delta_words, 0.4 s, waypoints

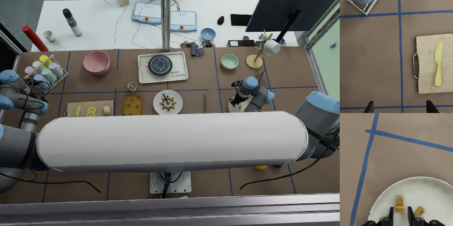R 495 1394 637, 0 100 0, 96 0 26, 28. L -808 1223 524, -2 99 -13, 100 2 -1, 88. Camera 1438, 1 93 37, 100 -1 0

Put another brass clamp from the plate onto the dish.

R left 2 down 18 away 4 cw 1 open 1 L open 1
